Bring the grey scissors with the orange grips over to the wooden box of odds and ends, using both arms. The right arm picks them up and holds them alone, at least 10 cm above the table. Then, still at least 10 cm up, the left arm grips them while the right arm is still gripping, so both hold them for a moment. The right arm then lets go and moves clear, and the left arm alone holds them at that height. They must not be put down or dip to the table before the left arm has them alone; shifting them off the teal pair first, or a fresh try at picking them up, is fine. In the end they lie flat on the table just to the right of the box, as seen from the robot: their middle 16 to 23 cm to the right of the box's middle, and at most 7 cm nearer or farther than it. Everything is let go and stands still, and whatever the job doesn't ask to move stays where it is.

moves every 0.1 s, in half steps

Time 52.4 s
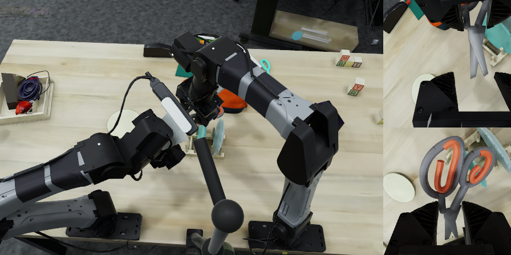C558 R498674369484597516568523430035 L484674356530563572560546435062

L512502501498502500494
L508500500498502500460
L506496500500500498460
L504492500500500498463
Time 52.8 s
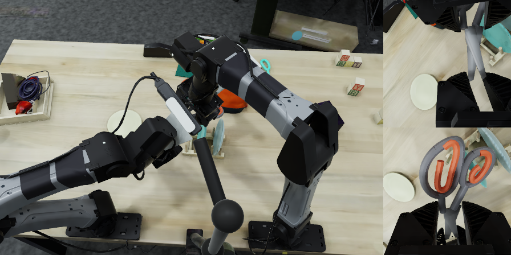C558 R498674369484597516568523430035 L485675357529565570559546434025

L504492500500500498476
L504492500500500498477
L504492500502500496477
L504492500
L504494500
L504494500
L502494500
L502494502
L502494502
L502494500
L502494500
L502494502
L500494502
L500494502
L502494502
L502494500
L502496500
L500496502
L500496502
L500496500
L502496500
L500496500
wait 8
R500502500500502498523
R500502498500502498523
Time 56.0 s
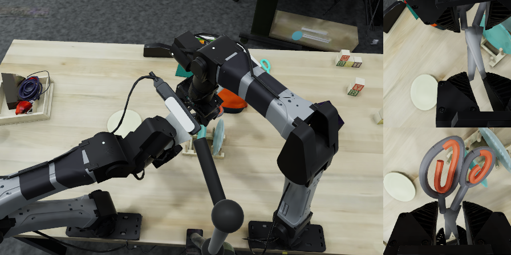C558 R498673369483597516568523430047 L485674357530563571561545435025

R502502500500502498520
L496510498496502508490
L498512498496502510490
L498510498498504508490
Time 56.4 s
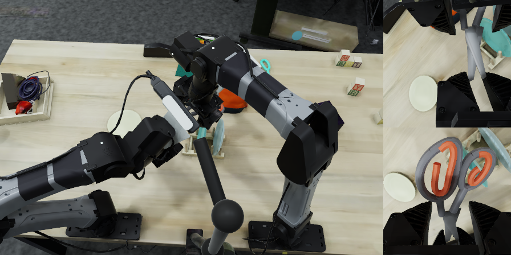C558 R498674369483597516568523430057 L485674357530563571562544435025

R508490498 L498506500498502506490
R516478495 L498504500500502506490
R534466494
R548458498
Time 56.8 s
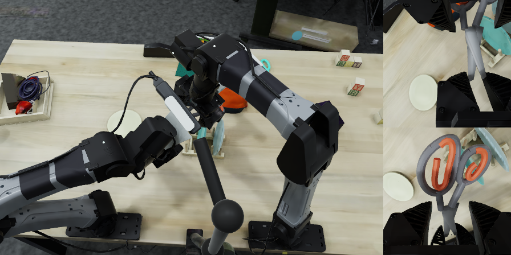C558 R500672368485598515568521429057 L485675357530564570560544434025

R562458501504502502500
R570454503506506504500
R584458502508510502500
R594472504506514498500 L496500502
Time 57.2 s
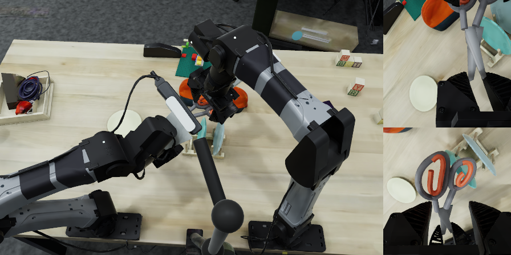C558 R509666370483597517563524426057 L485675356530565570559545433025

R590486494504512496500 L480498509
R585498486500510494500 L467498514
R585500480498510494500 L447498518498496496490
R585500478500510496500 L439502519492494494490
